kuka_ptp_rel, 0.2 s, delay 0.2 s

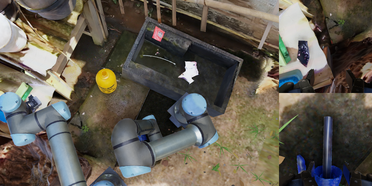R joints 157 -28 140 -200 -100 107, 37 14 38, 13 -11 -99, 63 78 0, 59. L joints 71 -93 106 -103 -80 -108, 490 328 538, 4 18 -98, -100 1 -4, 64. Camera 23 51 1727, 17 -16 -97, -69 -72 0

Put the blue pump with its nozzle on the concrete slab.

R: PTP_REL {A1 -0.58, A2 2.71, A3 -1.43, A4 -1.31, A5 0.05, A6 -0.48}
L: GRIP(64.0)
